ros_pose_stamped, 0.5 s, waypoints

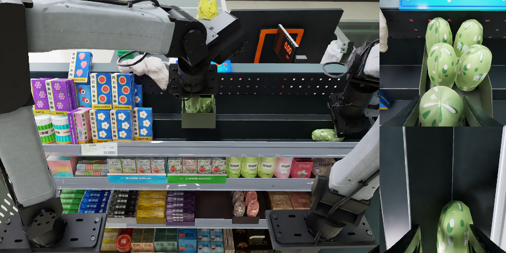R 251 -411 54, 23 -22 -95, -97 2 -24, 41. L 276 -18 163, 59 -1 -81, -2 -100 0, 35. Camera -232 2 566, 69 -2 -72, -2 -100 1
right_pose: {position: {x: 0.2510, y: -0.4115, z: 0.0543}, orientation: {x: -0.681, y: 0.714, z: -0.162, w: 0.010}}
right_gripper: {position: 0.0411}
left_pose: {position: {x: 0.2762, y: -0.0181, z: 0.1630}, orientation: {x: 0.951, y: -0.012, z: 0.309, w: 0.002}}
left_gripper: {position: 0.0350}

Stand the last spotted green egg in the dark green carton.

right_pose: {position: {x: 0.2446, y: -0.4090, z: 0.0322}, orientation: {x: -0.680, y: 0.719, z: -0.147, w: -0.006}}
right_gripper: {position: 0.0362}
left_pose: {position: {x: 0.2761, y: -0.0164, z: 0.1443}, orientation: {x: 0.951, y: -0.016, z: 0.309, w: 0.005}}
left_gripper: {position: 0.0474}
